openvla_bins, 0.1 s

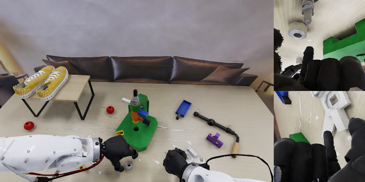R 175 299 614, 38 46 80, 57 57 -60, 34, tips -46 -124 197, -25 -163 197, -42 -128 96, -29 -131 86, -8 -124 83. L -43 297 625, 36 87 33, 72 -48 50, 48, tips -28 121 204, -17 177 191, -28 134 93, -16 135 89, 2 128 78. Camera 686, -1 -73 -69

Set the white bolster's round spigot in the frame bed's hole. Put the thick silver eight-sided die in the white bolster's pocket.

129 129 130 128 128 128 83 128 128 128 128 128 128 128 128 128 128 128 128 128 128 128 129 130 129 128 128 128 119 129 129 128 128 128 128 128 128 128 128 128 128 128 128 128
